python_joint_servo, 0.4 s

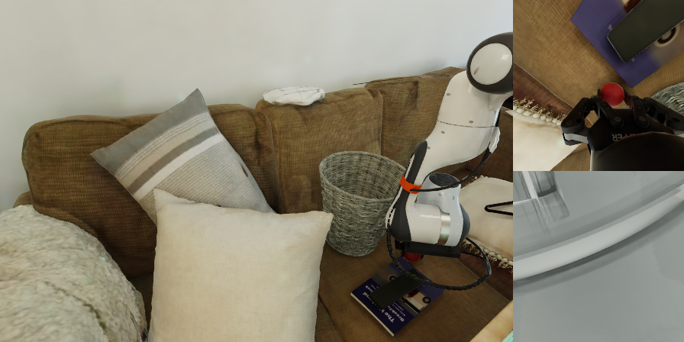R joints -9 66 5 -128 39 204 -3, 394 -122 54, 6 -18 -98, 68 73 -9, 54. Camera 60 699 842, 70 -44 -56, -51 -86 3
arm.servo_j([-0.155, 1.151, 0.091, -2.233, 0.681, 3.562, -0.046])
arm.gripper.move(0.054)

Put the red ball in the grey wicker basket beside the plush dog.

arm.servo_j([-0.144, 0.791, 0.078, -2.498, 0.825, 3.447, -0.002])
arm.gripper.move(0.014)
